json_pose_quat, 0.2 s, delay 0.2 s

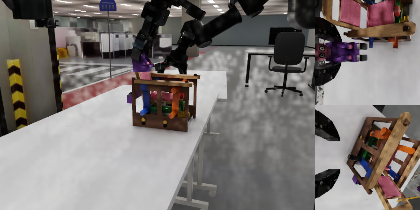R 438 -219 109, 14 69 -71, 90 21 38, 63. L 454 86 248, 40 0 -92, 0 100 0, 46. Camera 174 842 318, 27 -92 -27, -96 -28 0
{"right": {"position": [0.438, -0.219, 0.109], "rotation": [0.149, -0.524, -0.762, -0.350], "gripper": 0.063}, "left": {"position": [0.454, 0.086, 0.248], "rotation": [0.203, -0.002, 0.979, -0.001], "gripper": 0.046}}

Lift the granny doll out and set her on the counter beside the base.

{"right": {"rotation": [0.149, -0.523, -0.762, -0.350]}, "left": {"position": [0.464, 0.134, 0.236], "rotation": [0.226, -0.003, 0.974, -0.001], "gripper": 0.000}}
